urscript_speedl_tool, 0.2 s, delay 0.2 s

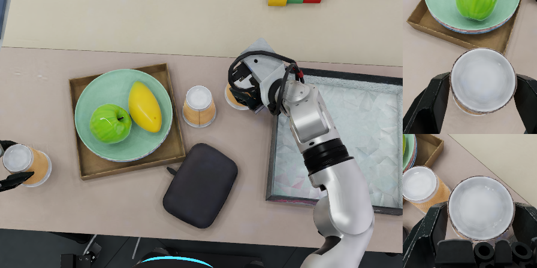R 80 794 352, -48 70 53, 74 0 67, 56. L -312 792 201, 62 68 39, 53 -1 -84, 55. Camera 911, 0 95 30, 100 0 0

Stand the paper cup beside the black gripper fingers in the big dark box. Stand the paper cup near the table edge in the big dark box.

speedl(in_tool([0.007, 0.012, -0.088, 0.00, 0.00, 0.00]), a=5) # right
rq_move(88) # right
speedl(in_tool([0.136, -0.043, 0.046, -0.18, -0.02, 0.15]), a=5) # left
rq_move(85) # left
